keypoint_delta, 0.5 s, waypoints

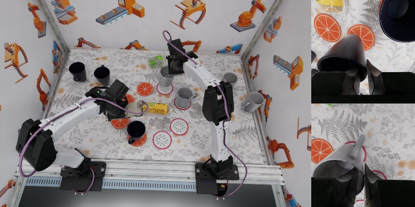R 116 830 658, -8 82 56, 99 0 14, 10. L -160 836 399, 24 95 19, 6 18 -98, 11. Camera 953, 2 87 49, 100 -3 0

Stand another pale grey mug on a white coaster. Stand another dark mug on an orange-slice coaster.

R496509500511504497491504494 L510542512472504474474514453
